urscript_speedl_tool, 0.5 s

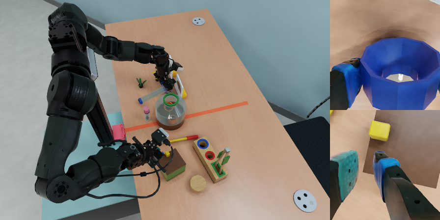R -19 788 357, 44 80 42, 68 1 -73, 10. L 9 888 752, 14 98 -12, 48 -18 -86, 50. Camera 922, 0 82 57, 100 0 0

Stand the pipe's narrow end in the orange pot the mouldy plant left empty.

speedl(in_tool([0.038, -0.022, -0.009, 0.24, 0.38, -0.11]), a=5) # right
rq_move(34) # right
speedl(in_tool([0.012, 0.034, -0.129, -0.12, 0.28, 0.18]), a=5) # left
rq_move(231) # left
